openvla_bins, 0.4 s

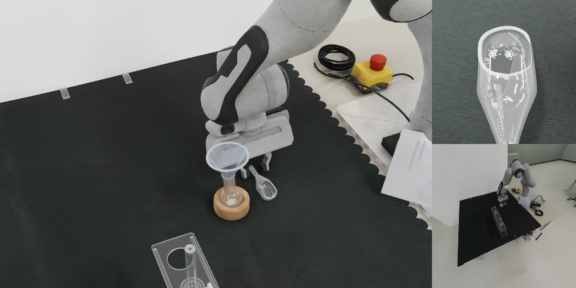R 88 58 1306, 18 92 35, -91 29 -30, 33. Camera 958, 0 -72 -69

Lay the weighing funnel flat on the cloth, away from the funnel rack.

128 128 127 128 127 127 91
